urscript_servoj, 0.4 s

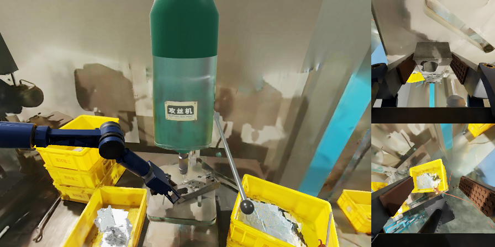R joints 98 -51 -152 -59 -146 -87, 246 -503 569, 55 2 -84, -52 -77 -36, 75. L joints 3 55 -90 88 -38 -3, 459 22 309, 23 -51 -83, 91 41 0, 55. Torso joints 209. Base. Camera 12 -2 866, 87 0 -50, 0 -100 0
servoj([1.7112, -0.8897, -2.6531, -1.0243, -2.5447, -1.5146]) # right
rq_move(1) # right
servoj([0.0468, 0.9534, -1.5641, 1.5294, -0.6672, -0.0564]) # left
rq_move(69) # left
set_torso([0.209])
set_base([0.000, 0.000, 0.0000])

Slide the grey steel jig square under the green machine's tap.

servoj([0.0838, 0.8952, -1.5235, 1.3335, -0.6615, 0.2690]) # left
rq_move(126) # left
set_base([0.000, 0.000, -0.0008])
